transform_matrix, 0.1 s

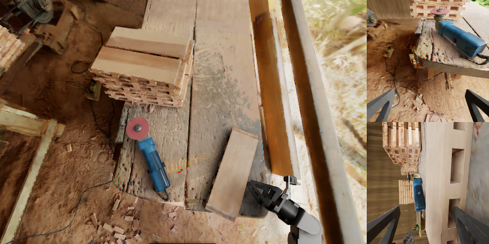R 622 -249 65, 63 74 -24, -9 -24 -97, 76. L 450 221 75, 93 -2 -37, -2 -100 1, 99. Camera 645 -11 634, 35 0 -94, 0 -100 0
right matrix: 0.774 -0.091 0.626 0.622 -0.628 -0.238 0.741 -0.249 0.082 -0.967 -0.241 0.065; gripper: 0.076
left matrix: 0.371 -0.022 0.928 0.450 0.000 -1.000 -0.024 0.221 0.929 0.009 -0.371 0.075; gripper: 0.099

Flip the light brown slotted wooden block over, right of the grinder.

right matrix: 0.785 -0.093 0.613 0.627 -0.614 -0.248 0.749 -0.230 0.083 -0.964 -0.252 0.062; gripper: 0.077
left matrix: 0.371 -0.022 0.928 0.451 0.000 -1.000 -0.024 0.221 0.929 0.009 -0.371 0.077
